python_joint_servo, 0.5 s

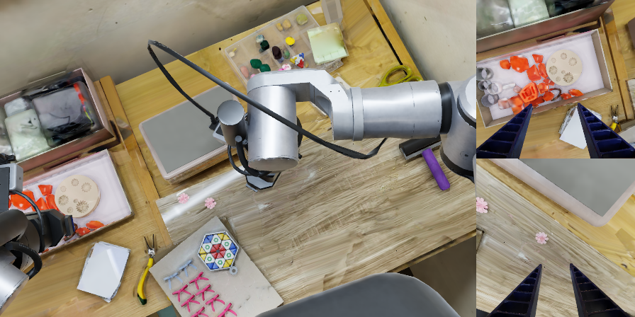R joints -74 -42 72 -97 -75 85 -59, 334 -104 53, -2 -1 -100, 65 -76 -1, 41. L joints -50 90 -59 -122 67 57 44, 367 303 112, 34 -5 -94, -17 -99 -1, 64. Camera 181 19 957, 21 -7 -97, -32 -95 0
right.servo_j([-1.288, -0.726, 1.256, -1.696, -1.306, 1.476, -1.021])
right.gripper.move(0.041)
left.servo_j([-0.874, 1.575, -1.025, -2.136, 1.173, 0.993, 0.761])
left.gripper.move(0.064)

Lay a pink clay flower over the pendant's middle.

right.servo_j([-1.298, -0.612, 1.295, -1.607, -1.255, 1.443, -1.060])
right.gripper.move(0.034)
